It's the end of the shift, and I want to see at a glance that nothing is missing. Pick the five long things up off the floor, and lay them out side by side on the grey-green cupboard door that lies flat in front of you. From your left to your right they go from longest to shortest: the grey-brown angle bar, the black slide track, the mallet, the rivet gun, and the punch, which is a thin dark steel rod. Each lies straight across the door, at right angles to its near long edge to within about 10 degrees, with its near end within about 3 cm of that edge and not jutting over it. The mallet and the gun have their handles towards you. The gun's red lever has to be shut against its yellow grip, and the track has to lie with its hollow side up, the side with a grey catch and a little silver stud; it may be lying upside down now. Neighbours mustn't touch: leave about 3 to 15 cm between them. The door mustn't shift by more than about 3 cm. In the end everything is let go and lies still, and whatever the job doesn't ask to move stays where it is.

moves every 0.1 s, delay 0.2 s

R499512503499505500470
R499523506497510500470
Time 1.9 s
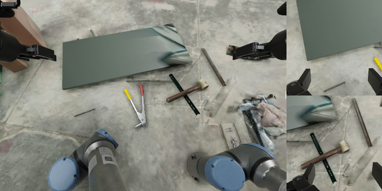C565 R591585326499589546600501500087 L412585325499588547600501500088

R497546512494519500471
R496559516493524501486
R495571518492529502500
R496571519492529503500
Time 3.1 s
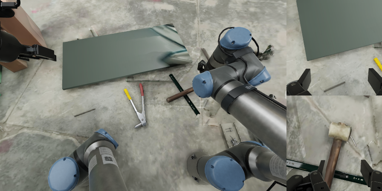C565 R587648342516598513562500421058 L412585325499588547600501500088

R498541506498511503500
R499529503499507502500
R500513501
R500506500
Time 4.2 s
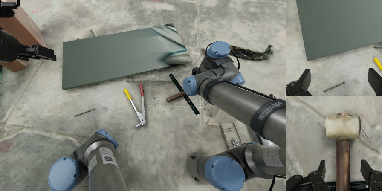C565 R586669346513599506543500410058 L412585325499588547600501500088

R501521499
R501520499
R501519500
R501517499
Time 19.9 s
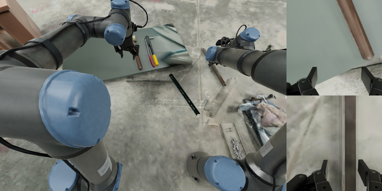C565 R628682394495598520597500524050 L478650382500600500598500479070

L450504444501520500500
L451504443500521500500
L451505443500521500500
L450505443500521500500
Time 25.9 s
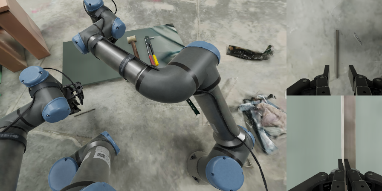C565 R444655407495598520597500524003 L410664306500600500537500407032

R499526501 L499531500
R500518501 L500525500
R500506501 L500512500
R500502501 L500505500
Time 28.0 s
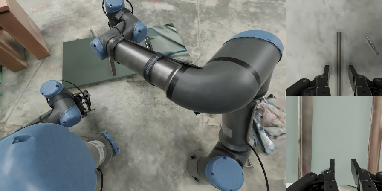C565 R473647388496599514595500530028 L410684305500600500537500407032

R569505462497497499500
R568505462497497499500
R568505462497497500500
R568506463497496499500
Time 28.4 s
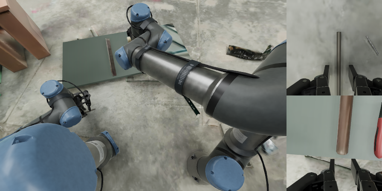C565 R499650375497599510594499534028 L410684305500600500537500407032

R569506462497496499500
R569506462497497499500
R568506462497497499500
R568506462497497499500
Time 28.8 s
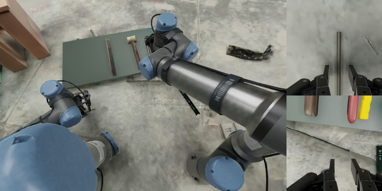C565 R524652361498600506592500538028 L410684305500600500537500407032

R568506462497497499500
R569506462497497499500
R562506465498497499500
R556506469498497499500
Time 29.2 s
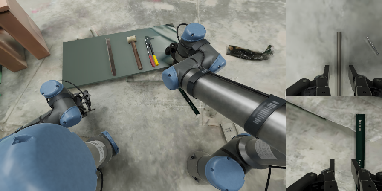C565 R549654347499600503591500542028 L410684305500600500537500407032

R539504478
R528503484
R512501492
R506501496
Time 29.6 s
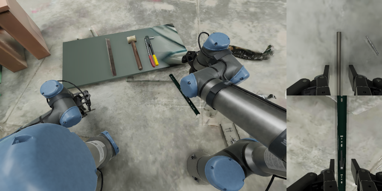C565 R567656337500600501590500544028 L410684305500600500537500407032

hold
hold
L500500500500500500468
L500499500500500500468
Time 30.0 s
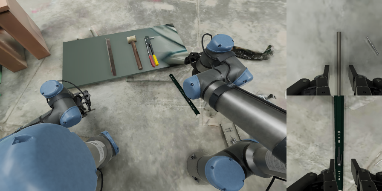C565 R569656336500600501590500544028 L410684305500600500537500407032

L500499500500500500470
L500500500500500500487
L500500501500500500495
L500500501500500500495
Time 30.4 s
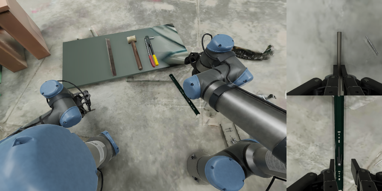C565 R569656336500600501590500544028 L410684305500600500537500407006

L500500500500500500495
hold
hold
R500500500499499500522 L500488500
R500500500499499500522 L500476501
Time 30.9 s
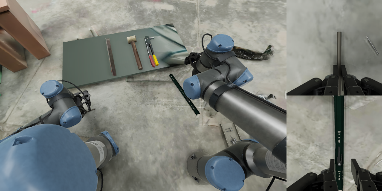C565 R569657336500600501590500544028 L410684305500600500537500407006

R500500500500500500521 L505453505500498500495
R499499500500500500509 L510440509500497500495
L523435518500493501495
L532441525500490501495
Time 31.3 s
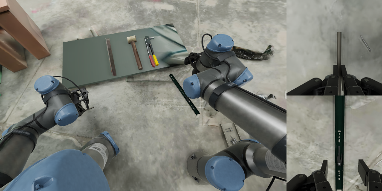C565 R569657335500600500589500545050 L411674306500600499538499408006

L546457534500486500495
L552469539501484500495
L559486543500483500495
L560493545500482500495
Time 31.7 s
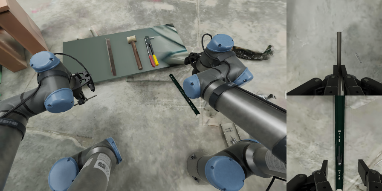C565 R569657335500600500589500545050 L424654316500600500551500414006

L560499545500482500495
L561499545500481500494
L561500545500482500494
L561500546500482500495
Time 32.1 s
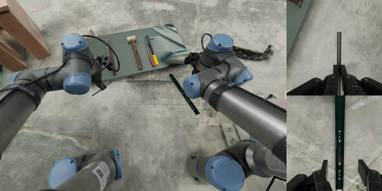C565 R569656335500600500589500545050 L446651332500600500569500428006

L560500545500482500494
L561500545500481500495
L561500544500481500495
L561500544500482500495
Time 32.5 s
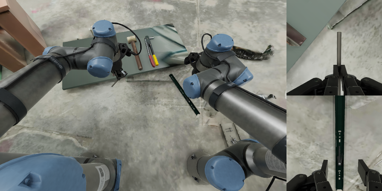C565 R569656335500600500589500545050 L468651348500600500584500446006

L560500544500482500495
L560501545499482500495
L561501545499482500495
L561501545500482500495
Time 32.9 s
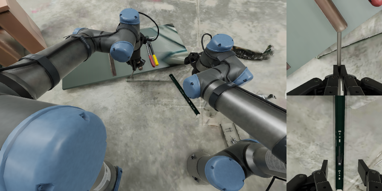C565 R569656335500600500589500545050 L491651365500600500594500467006

L562501544500482500495
L561501544500481500495
L561501545500481501495
L561501544500482501495
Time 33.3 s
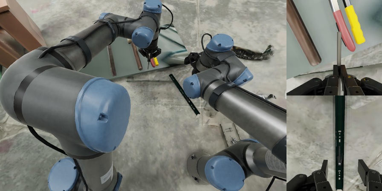C565 R569656335500600500589500545050 L513651381501600500599499489006

R500511500 L560506543500483500495
R501522500 L558511542499483500495
R501534499 L546528533499486500495
R501537499 L535542525500489500495
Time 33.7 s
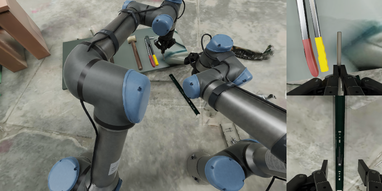C565 R569657336500600500589500545050 L532651396500600500600500510006

R501539498 L517547511500495500495
R501539498 L509541506
R501532498 L502528500
R501526499 L501521500
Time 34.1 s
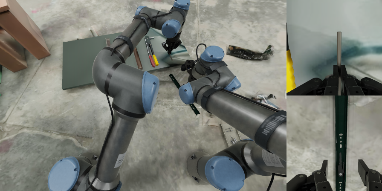C565 R569672335500600500589500545050 L546664406500600500597500524006

R501513499 L501509499
R501506499 L501506499
L501502499
L501502499
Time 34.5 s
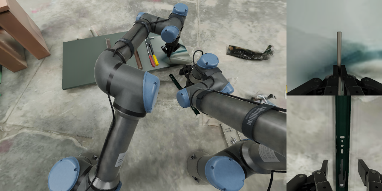C565 R569680335500600500589500545050 L547671406500600500597500524006

L501502499
L501502499
L501502499
L501502499
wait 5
R500506500 L500500500500499500526
R500512501 L500500500500499500526
R500514501 L499487500500500500526
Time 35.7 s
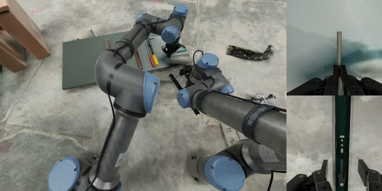C565 R569680335500600500589500545050 L547671406500600500597500524006

R500511500 L499475500500500500512
R500506500 L493451497501501500500
R500503500 L488434494
L472430485504502501500
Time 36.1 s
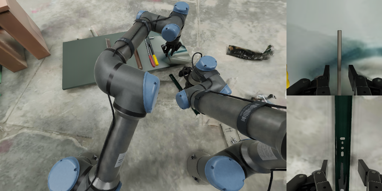C565 R570684335500600500589500545050 L547667405500600499597500525032

L462436479504502501500
L449448471506503501500
L444457468506503501500
L438466464507503501500
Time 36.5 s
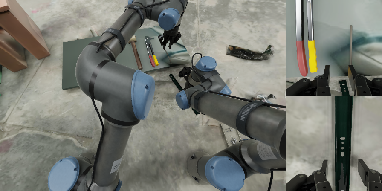C565 R570684335500600500589500545050 L536644399499600503597500523032

L438467465507503501500
L438470464507503501500
L438468464507503502500
L438469463507503502500
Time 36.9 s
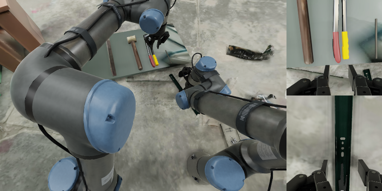C565 R570684335500600500589500545050 L515633386498599511598500519032

L438469464507503501500
L438470464507503501500
L438470464507503501500
L439470463507504501500
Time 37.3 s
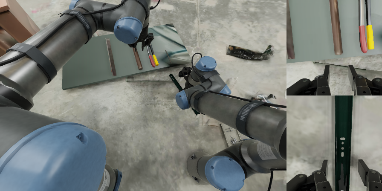C565 R570684335500600500589500545050 L492622373497598519599500515032

L438469464507504501500
L439470463506504500500
L439470463506503500500
L439471463506503500500
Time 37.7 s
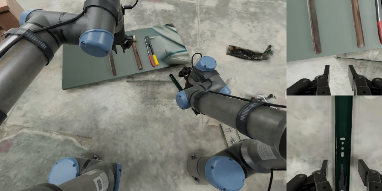C565 R570684335500600500589500545050 L470612360497596528599501510032

L439471463507503501500
L439471463507503501500
L439471463507503501500
L439471463507503501500
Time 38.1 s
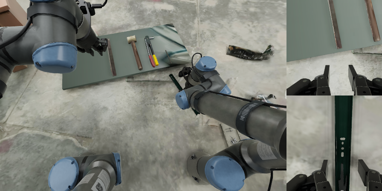C565 R570684335500600500589500545050 L450603348497594534600500507032

L439471463507503500500
L446474466506503500500
L451477470505503500500
L466483479504502501500
